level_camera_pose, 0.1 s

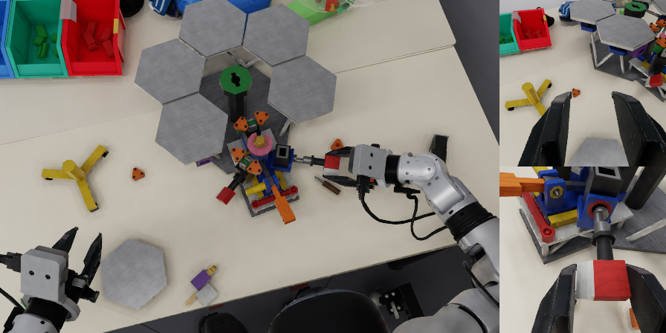R 143 847 277, -85 49 22, 14 -19 97, 34. L -227 695 123, 22 38 90, 97 0 -23, 32. Camera 929, 0 95 31, 100 0 0
R536712319415549522514481597034 L443674281522538590597500477032

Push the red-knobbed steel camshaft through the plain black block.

R534712319415549522514481597000 L443674281522538590597500477031
